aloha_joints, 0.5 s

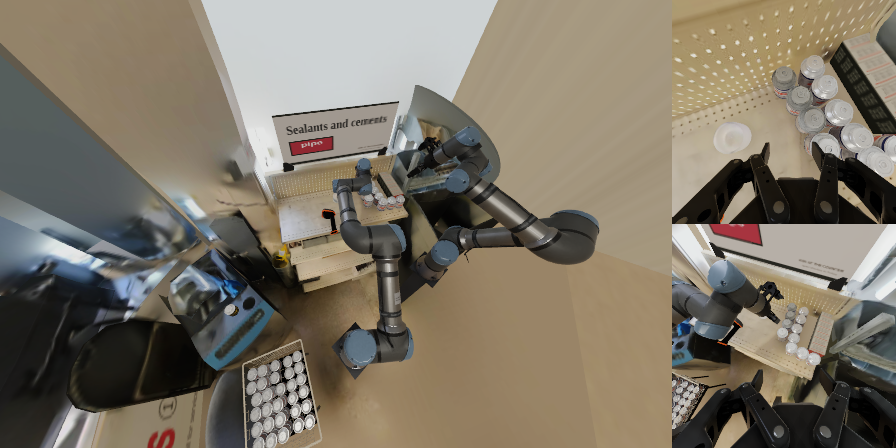R joints -86 -55 -112 -74 88 4, 366 -428 427, 49 -1 -87, -3 -100 0, 87. L joints -126 -146 -43 -61 86 10, 659 -363 140, 24 -26 -94, -73 -68 0, 68. Camera 31 403 1072, 44 -39 -81, -66 -76 0
[-2.204, -2.545, -0.751, -1.067, 1.504, 0.176, 0.77, -1.507, -0.964, -1.954, -1.283, 1.528, 0.075, 1.00]

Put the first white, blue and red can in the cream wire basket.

[-2.291, -2.528, -0.787, -1.050, 1.518, 0.142, 0.68, -1.507, -0.964, -1.954, -1.283, 1.528, 0.075, 1.00]
